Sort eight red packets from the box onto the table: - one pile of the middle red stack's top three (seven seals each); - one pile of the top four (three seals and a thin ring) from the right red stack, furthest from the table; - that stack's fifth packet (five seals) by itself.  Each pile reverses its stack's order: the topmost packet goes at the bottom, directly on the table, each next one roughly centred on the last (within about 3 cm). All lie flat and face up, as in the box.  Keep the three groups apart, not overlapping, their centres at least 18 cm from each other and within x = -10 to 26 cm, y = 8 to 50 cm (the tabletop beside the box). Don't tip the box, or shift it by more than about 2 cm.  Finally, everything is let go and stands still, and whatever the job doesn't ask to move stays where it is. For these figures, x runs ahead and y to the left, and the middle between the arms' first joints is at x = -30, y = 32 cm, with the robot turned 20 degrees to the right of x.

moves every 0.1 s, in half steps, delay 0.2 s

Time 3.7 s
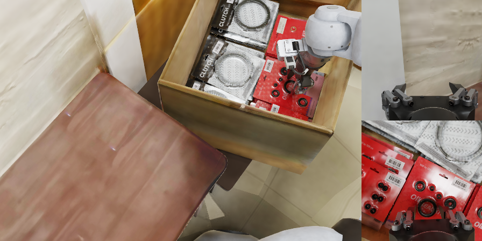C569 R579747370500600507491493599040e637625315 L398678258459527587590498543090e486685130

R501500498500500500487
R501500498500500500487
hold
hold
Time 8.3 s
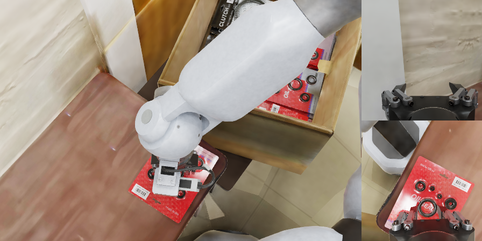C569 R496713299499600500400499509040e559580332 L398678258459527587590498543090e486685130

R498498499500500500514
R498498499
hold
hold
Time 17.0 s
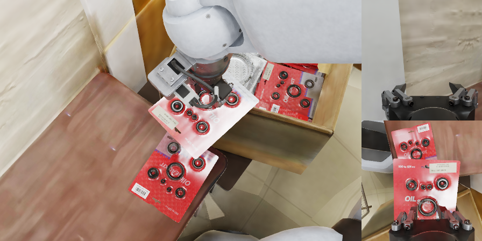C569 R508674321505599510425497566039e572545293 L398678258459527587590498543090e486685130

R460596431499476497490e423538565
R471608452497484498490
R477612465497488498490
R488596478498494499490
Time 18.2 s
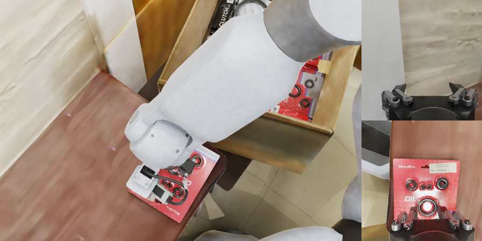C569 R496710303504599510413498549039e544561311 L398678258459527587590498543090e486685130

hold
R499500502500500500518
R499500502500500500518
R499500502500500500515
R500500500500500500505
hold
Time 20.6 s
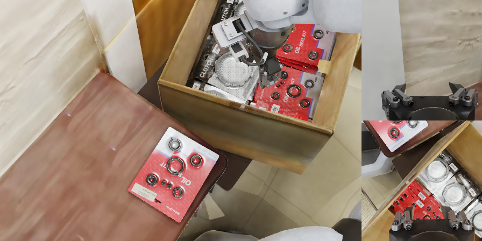C569 R545686348509599508468496594056e592553301 L398678258459527587590498543090e486685130

R592602549499548497500
R585608545498548499500
R581610540500540500500e490556569
R578610538501534498500e478556566
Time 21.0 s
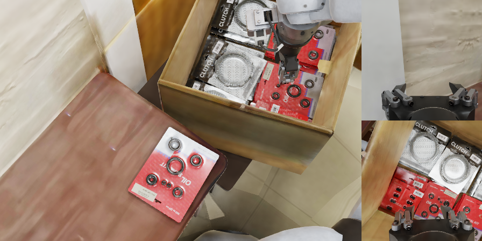C569 R563706358510599504501495600056e592561312 L398678258459527587590498543090e486685130

R573602533499524497500
R562594529498516499500
R546574524500508500500e493552542
R537560520e485540533
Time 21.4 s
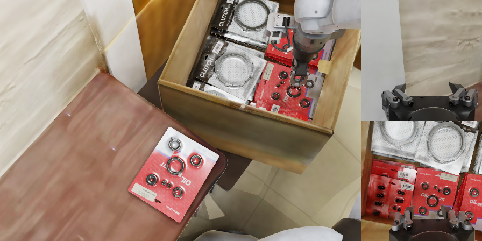C569 R577727365511599502519495598056e591572324 L398678258459527587590498543090e486685130

R527540514
R519526507
R507512504
R502504501
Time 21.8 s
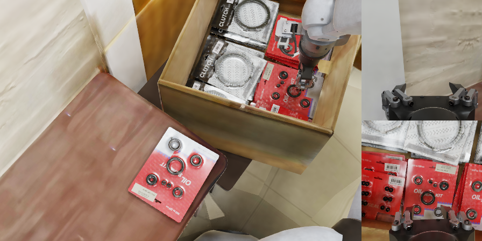C569 R582735368511599502520495598056e591579329 L398678258459527587590498543090e486685130

hold
hold
R498516503
R498528503500502500500
R498548503
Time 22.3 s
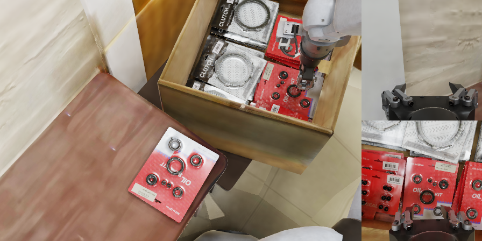C569 R583737368511599503520495598056e590582331 L398678258459527587590498543090e486685130

R497562505
R499558502
R500546500
R499530502
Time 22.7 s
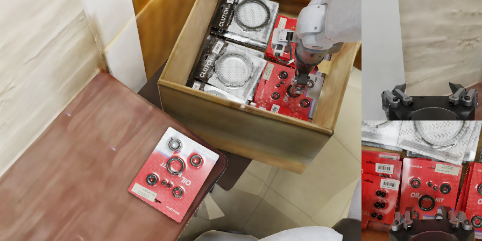C569 R582747369512599502521495598056e589588335 L398678258459527587590498543090e486685130

R500520500
R499508502
hold
hold
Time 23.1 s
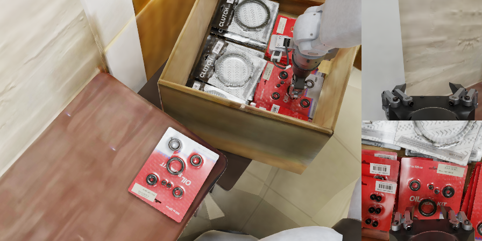C569 R582751369512599502521495598056e589592337 L398678258459527587590498543090e486685130

hold
R497502501500500500469
R498502499500500500469
R500502500500500500477
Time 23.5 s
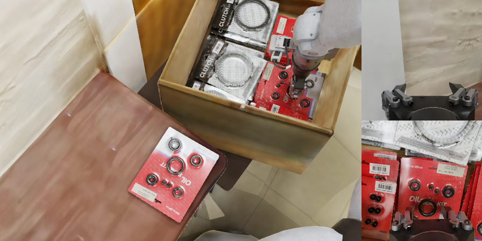C569 R582751369512599502521495598049e589593337 L398678258459527587590498543090e486685130

R501500498500500500487
R501500498500500500487
R501500498500500500487
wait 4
R511494502498500496490
R520490503497500493490
R515472507
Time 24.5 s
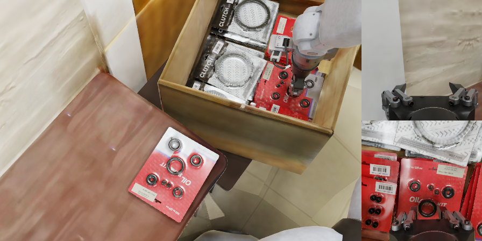C569 R583751368512599501521496598039e589592336 L398678258459527587590498543090e486685130

R504460505
R488444509
R475436510
R440442524
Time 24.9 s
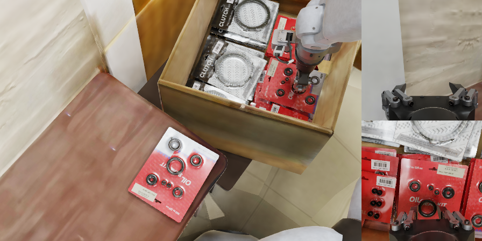C569 R584744369514599501521496598039e587587335 L398678258459527587590498543090e486685130

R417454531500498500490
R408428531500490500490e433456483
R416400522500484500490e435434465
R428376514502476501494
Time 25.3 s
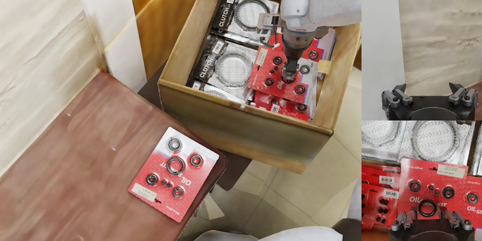C569 R570732373515599500519497598032e581579330 L398678258459527587590498543090e486685130

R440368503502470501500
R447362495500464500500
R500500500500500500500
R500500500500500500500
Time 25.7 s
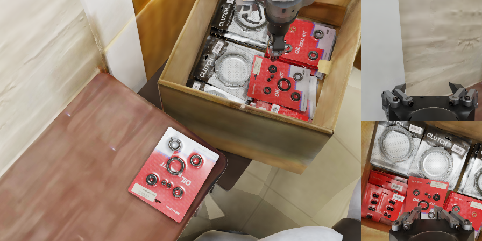C569 R557706374514599503498498600026e574566322 L398678258459527587590498543090e486685130

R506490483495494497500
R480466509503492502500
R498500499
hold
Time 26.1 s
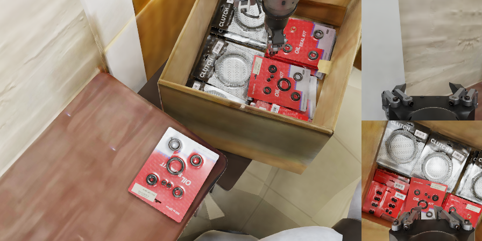C569 R557706375514599503498497600026e573563319 L398678258459527587590498543090e486685130

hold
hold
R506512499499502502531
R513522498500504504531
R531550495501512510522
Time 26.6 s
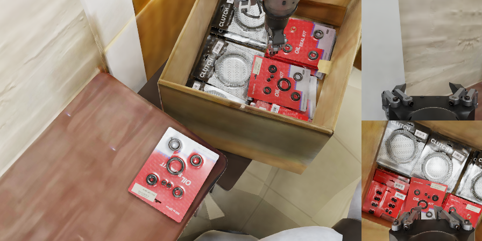C569 R557707374513599503498498600034e575564320 L398678258459527587590498543090e486685130

R545570492502516515506
R555580487500518516500
R550578488501516517500
R543568491503514514500
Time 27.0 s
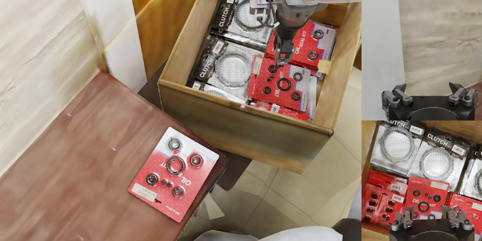C569 R564719374504600503508496600056e584570324 L398678258459527587590498543090e486685130

R540560489501514510500
R529546494500508507500
R525536497500506504500
R517522503
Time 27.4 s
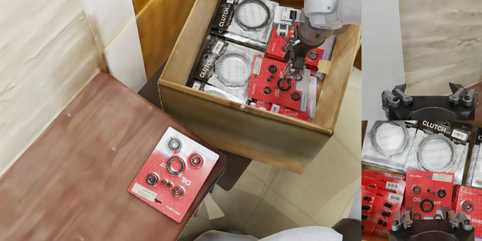C569 R572731372496600504517496599056e594577327 L398678258459527587590498543090e486685130

R512514503
R505506503
R503502502e510504499
Re510502499
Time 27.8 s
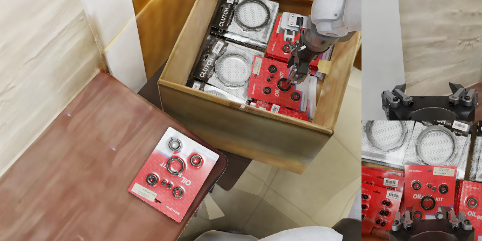C569 R574735372495600505518496598056e596580328 L398678258459527587590498543090e486685130

R500498504
R498498503
R500498504
R500498504
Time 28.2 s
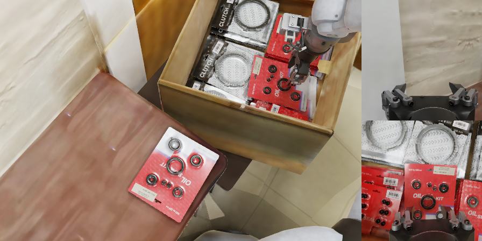C569 R575735372495600505518496598056e597581328 L398678258459527587590498543090e486685130

R500498504
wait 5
R500512500
R499524502
R502544501
R502556501
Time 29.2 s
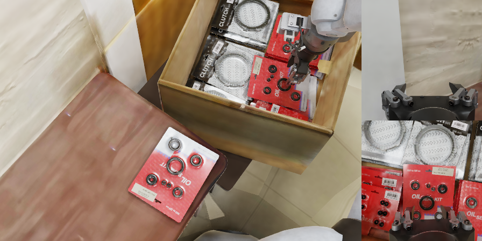C569 R574737372495600505518496598056e597583330 L398678258459527587590498543090e486685130

R503552499
R500542500
R499528502
R500520500
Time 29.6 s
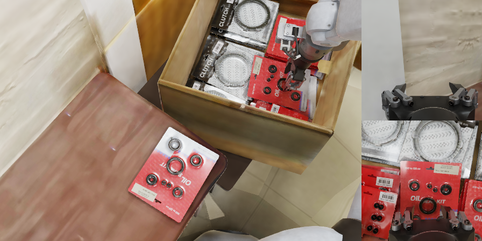C569 R575746373495600505518496598056e597589333 L398678258459527587590498543090e486685130

R500510500
Re510504499
Re510502499
hold
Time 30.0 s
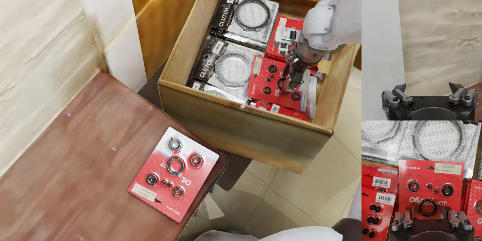C569 R575749372495600505518496598056e596592334 L398678258459527587590498543090e486685130

hold
hold
R500500500500500500469
R500500500500500500469
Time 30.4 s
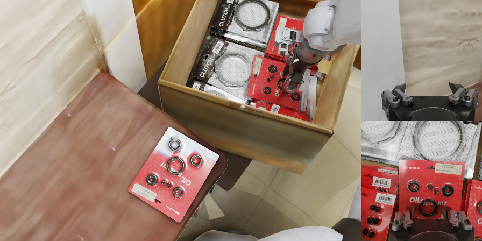C569 R575749372495600505518496598056e597592334 L398678258459527587590498543090e486685130

R500500500500500500478
R500500500500500500488
R500500500500500500488
R500500500500500500487
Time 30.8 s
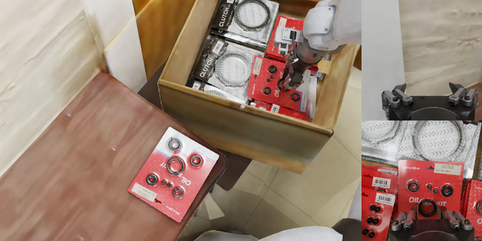C569 R575749373495600505518496598039e597591334 L398678258459527587590498543090e486685130

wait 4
R500482500
R500464500
R482442506
R468432511
R448420513502496501490
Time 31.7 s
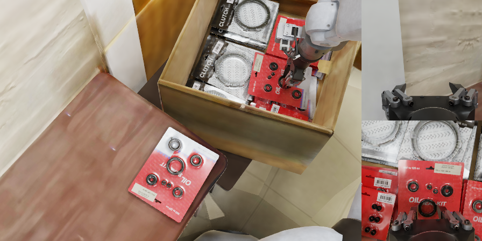C569 R574743373495600505518496598039e597587332 L398678258459527587590498543090e486685130

R441414508500494500490
R436392501498488499490
R434374500501482498490e487428452
R437362499502474497490e488428443
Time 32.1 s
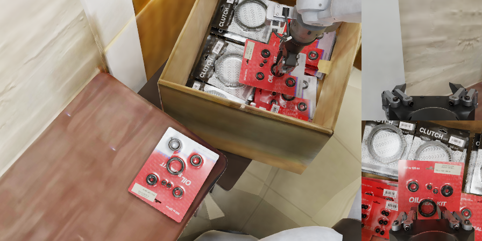C569 R563725375495600504514497599039e593576326 L398678258459527587590498543090e486685130

R438362495499466497490
R434366485500462496490
R432370477501460494490
R425384450501458494490
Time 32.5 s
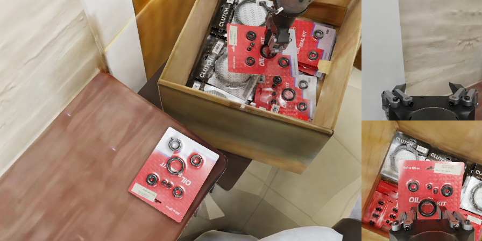C569 R550697373498600503491497600039e589562315 L398678258459527587590498543090e486685130

R420398432502458497490e487452438
R418426405500456496490e495462443
R417444390501456494490
R422468375501456494490
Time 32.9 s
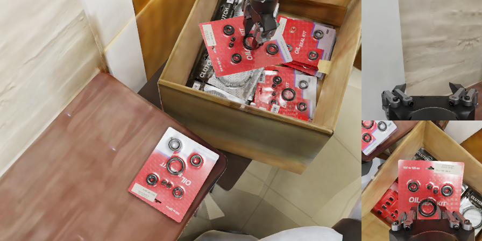C569 R534676361500600503462497593039e583551302 L398678258459527587590498543090e486685130

R424484371501456494490
R427502366501456494490
R427510366503456495490e477494491
R432526369503458495490e470502510
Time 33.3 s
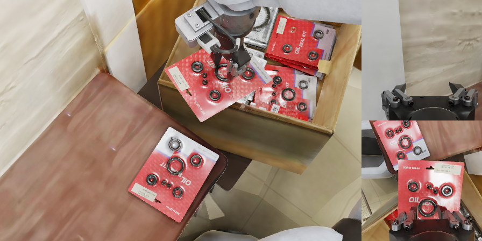C569 R517672336503600506436498577039e578546294 L398678258459527587590498543090e486685130

R430540373500458496490
R445568394501466494490
R459588418502474497490
R477606441500482496490e414544564
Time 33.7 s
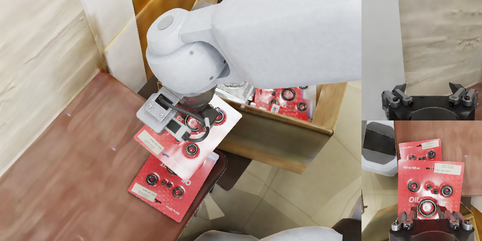C569 R502680312503599510418497557039e567547296 L398678258459527587590498543090e486685130

R484612457499488494490e415560577
R492600467498494496490
R495582478
R500552488
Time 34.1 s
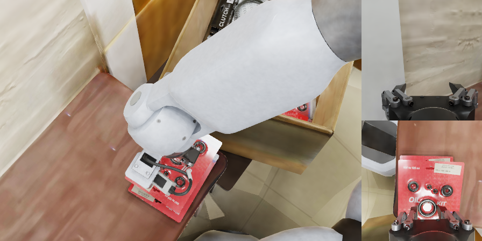C569 R497700304504599511413498549039e551554305 L398678258459527587590498543090e486685130

R504534493
R502516501e497514517
R503506499e502510513
hold
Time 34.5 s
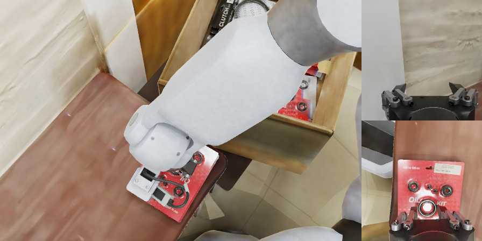C569 R497708302505599511413499549039e544559309 L398678258459527587590498543090e486685130

hold
hold
R500500500500498500514
R500500500500498500513
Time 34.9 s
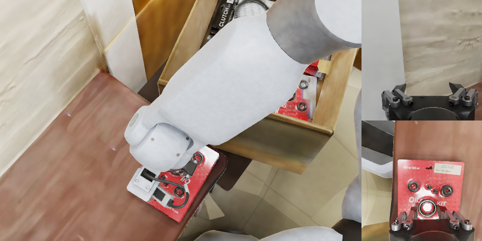C569 R497708302505599511413499549039e544560310 L398678258459527587590498543090e486685130

R500500500498500499511
hold
hold
hold
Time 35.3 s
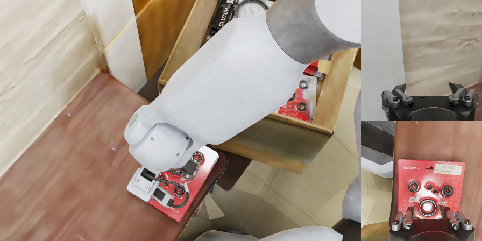C569 R497708302505599510413499548051e545560310 L398678258459527587590498543090e486685130

hold
R502484501
R503466502
R521438527501502503500
R543422548501506503500
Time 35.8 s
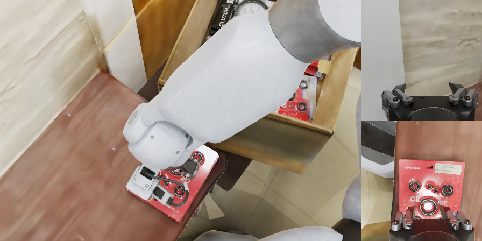C569 R498705302506599510413500549051e550558309 L398678258459527587590498543090e486685130

R564414575501516503500
R574414585501524503500
R582426595501536503500
R587436600500544504500
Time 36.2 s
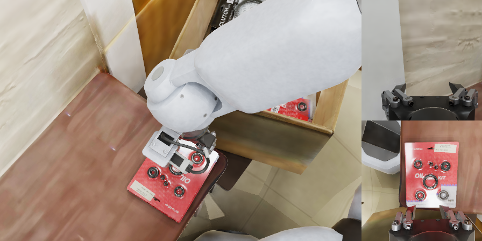C569 R510689315505599509418499557051e569552304 L398678258459527587590498543090e486685130

R590460606500548504500
R592478610501550506500
R596510608501550506500
R593532609501552506500e536520515
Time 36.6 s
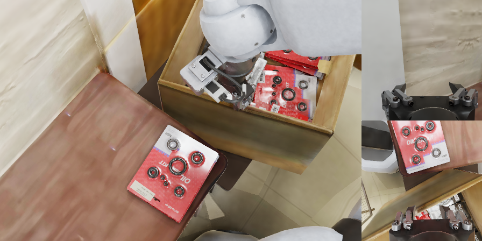C569 R528680336505600507440498580051e589552302 L398678258459527587590498543090e486685130

R589556604500552504500e514524530
R585568602501550503500
R582580595501550503500
R581582594501552503500
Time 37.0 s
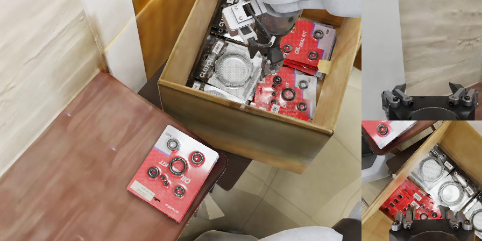C569 R547690357504600506472496596051e596558307 L398678258459527587590498543090e486685130

R579586593501552503500e497552559
R577588596502550504500e488554558
R578590595503542502500
R579592593502538501500
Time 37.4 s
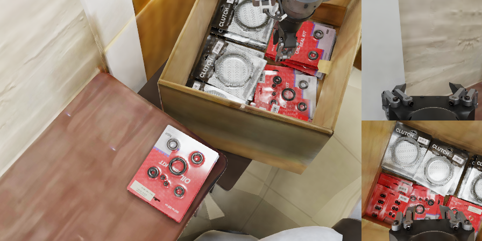C569 R562707376502600505508495600051e598570319 L398678258459527587590498543090e486685130

R567586586502528501500
R560576582504518500500e479566550
R546560566503510499500e473552540
R543550552
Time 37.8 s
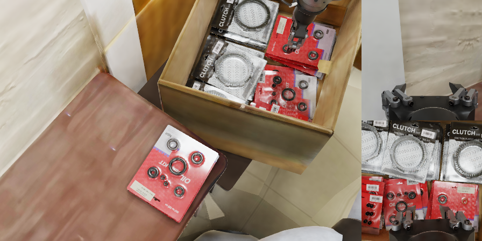C569 R576725392502600505528494596051e598583329 L398678258459527587590498543090e486685130

R523532535
R516520524
R504508512
R501502506
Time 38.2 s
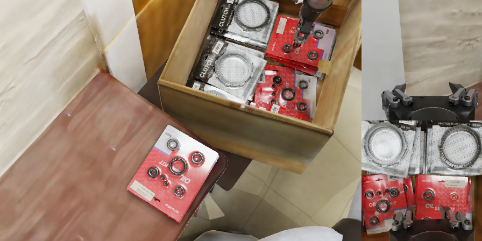C569 R582732399503600506529493595051e595591334 L398678258459527587590498543090e486685130

hold
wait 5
R494512501
R492526502
R488546504
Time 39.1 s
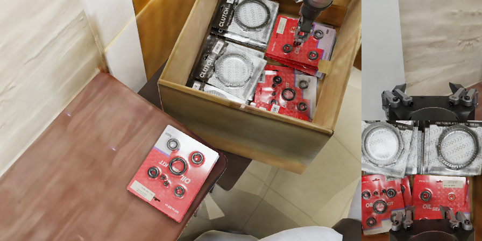C569 R582733400503600506529493595051e594593336 L398678258459527587590498543090e486685130

R484558507503500499500
R489554503
R493544500
R498528503
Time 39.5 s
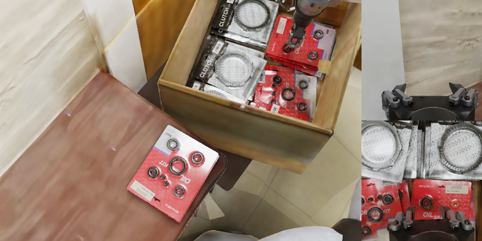C569 R580743401503600507529493595051e591599338 L398678258459527587590498543090e486685130

R498518503
R498506503
hold
hold
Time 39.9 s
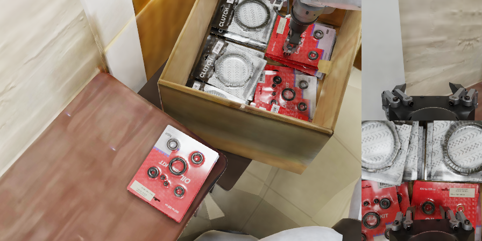C569 R580747401503600507529493595051e590602340 L398678258459527587590498543090e486685130

hold
R499500502502500501462
R500500500502500501462
R501500498500500500472
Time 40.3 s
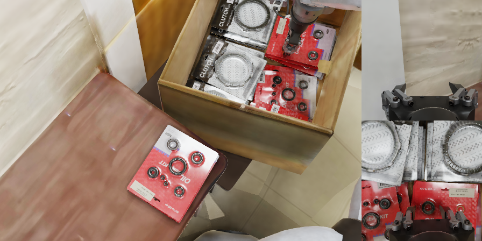C569 R580747401503600507529492595042e590602340 L398678258459527587590498543090e486685130

R501500498500500500487
R501500498500500500487
R501500498500500500487
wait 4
R500484500
R500466500
R472452507
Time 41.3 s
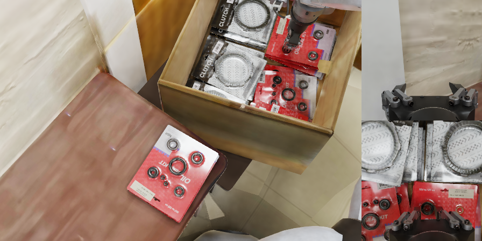C569 R579746401503600508529492595027e590601339 L398678258459527587590498543090e486685130

R449446511
R428436510
R423430502
R427404486500492500490
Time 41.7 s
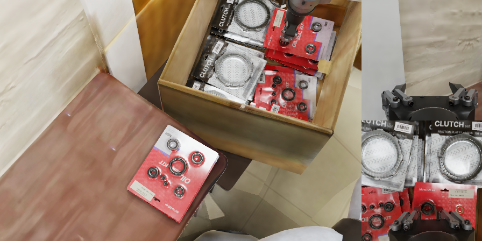C569 R572736403503600508529492595027e588594337 L398678258459527587590498543090e486685130

R432382473499486502490
R442368464499482502490
R452368456499480502490e485402439
R450374448499474502490e480404434
